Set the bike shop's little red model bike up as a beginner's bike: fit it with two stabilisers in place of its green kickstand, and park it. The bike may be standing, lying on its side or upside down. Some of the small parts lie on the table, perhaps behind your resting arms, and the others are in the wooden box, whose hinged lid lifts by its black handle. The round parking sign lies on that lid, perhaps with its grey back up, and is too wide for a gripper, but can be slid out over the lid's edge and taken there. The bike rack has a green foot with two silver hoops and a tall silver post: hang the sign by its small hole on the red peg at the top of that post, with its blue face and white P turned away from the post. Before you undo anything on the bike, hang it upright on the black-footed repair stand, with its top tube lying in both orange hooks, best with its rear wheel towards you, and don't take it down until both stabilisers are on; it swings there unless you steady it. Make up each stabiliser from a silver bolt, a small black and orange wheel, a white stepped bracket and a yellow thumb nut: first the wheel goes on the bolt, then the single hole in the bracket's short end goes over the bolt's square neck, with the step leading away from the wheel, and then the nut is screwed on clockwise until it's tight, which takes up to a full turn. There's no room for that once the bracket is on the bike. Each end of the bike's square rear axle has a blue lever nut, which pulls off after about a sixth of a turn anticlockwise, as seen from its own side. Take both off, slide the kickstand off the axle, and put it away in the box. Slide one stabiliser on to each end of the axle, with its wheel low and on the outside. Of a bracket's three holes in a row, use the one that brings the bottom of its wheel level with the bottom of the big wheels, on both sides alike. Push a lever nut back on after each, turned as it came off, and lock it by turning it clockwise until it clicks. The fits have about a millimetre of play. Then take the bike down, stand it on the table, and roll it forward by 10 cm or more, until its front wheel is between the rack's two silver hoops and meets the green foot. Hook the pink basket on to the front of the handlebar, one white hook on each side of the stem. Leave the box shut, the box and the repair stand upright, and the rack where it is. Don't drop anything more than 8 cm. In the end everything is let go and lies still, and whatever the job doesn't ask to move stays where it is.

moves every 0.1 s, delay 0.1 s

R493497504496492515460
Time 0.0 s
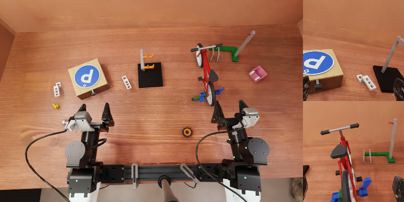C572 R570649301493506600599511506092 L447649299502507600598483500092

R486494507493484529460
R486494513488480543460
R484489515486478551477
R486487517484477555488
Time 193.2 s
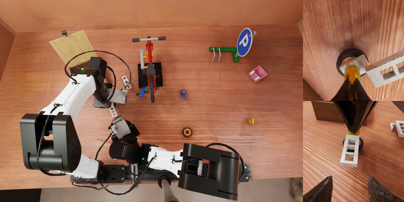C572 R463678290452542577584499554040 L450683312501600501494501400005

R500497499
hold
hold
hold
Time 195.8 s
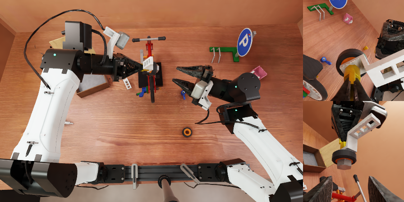C572 R518618313406493533526424559040 L492618320589542516541439432005

R500496504503497498500 L510476488505506494495
R501495505503497498500 L508478490506505495495
R501495505503497499500 L505482492505503497495
R501498504 L502487494504502498495
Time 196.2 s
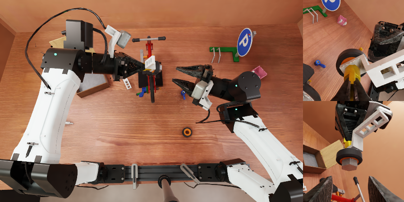C572 R518617313405493531524422558040 L495615318592538514536438430005

R500501502 L501491496503501499495
L500496498
R500497501
hold
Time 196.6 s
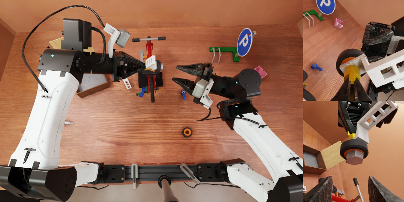C572 R518617314404494528522422558040 L495612317593535513534439428005

hold
hold
hold
hold
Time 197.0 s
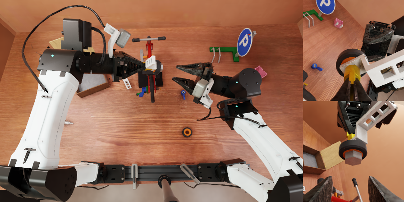C572 R518617314404494528522421558040 L495612317593535513534439428005

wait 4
R491500502498501500500
R482500505496501499500
R476499508495501499500
R474497509497501500500
R479498509
R482499508
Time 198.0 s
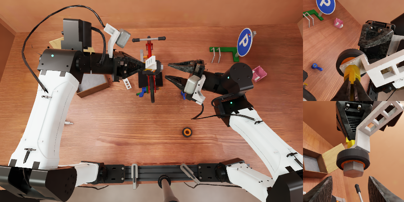C572 R511616315404495526521423561040 L495612317593536513534439428005

R487500507
R490500507
R494501505
R495502503
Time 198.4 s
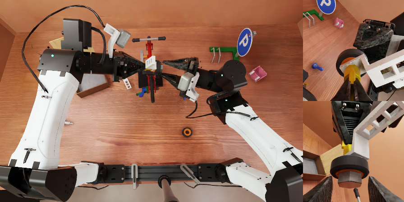C572 R508615318404495527522424561040 L495612317592536514534440428005

R496502502
R496502501
R496502501
R496503501
